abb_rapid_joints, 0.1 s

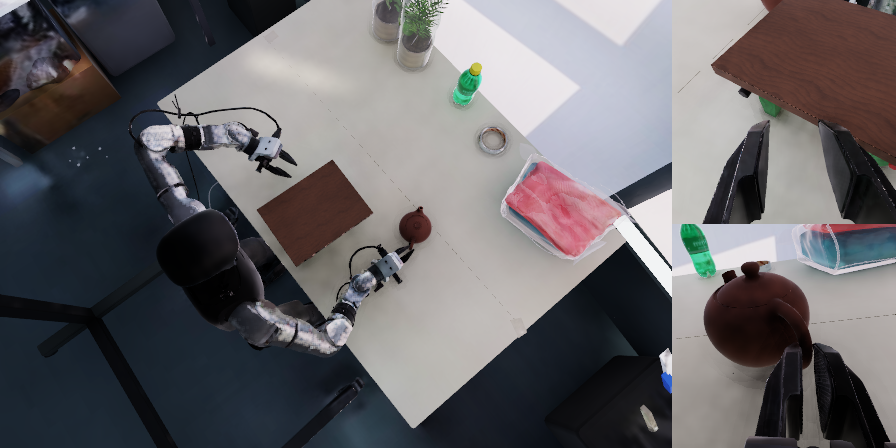R joints -35 -42 67 29 74 -36 -22, 411 -198 46, 99 -3 -11, -4 -99 -10, 9. L joints -83 99 -105 -13 -76 -6 -37, 279 147 142, 43 -75 -50, -87 -50 0, 32. Camera 107 -282 1257, 15 21 -97, 79 -61 -1
T_ROB_R: MoveAbsJ [-35.5,-42.4,67.2,29.0,74.5,-36.2,-21.6], vmax, fine, tool0;
T_ROB_R: g_MoveTo 8.5;
T_ROB_L: MoveAbsJ [-83.3,98.9,-104.7,-13.4,-76.4,-6.4,-36.6], vmax, fine, tool0;
T_ROB_L: g_MoveTo 32.1;

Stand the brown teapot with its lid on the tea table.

T_ROB_R: MoveAbsJ [-35.5,-42.7,66.9,29.3,74.4,-36.9,-20.9], vmax, fine, tool0;
T_ROB_R: g_MoveTo 0.0;
T_ROB_L: g_MoveTo 32.5;
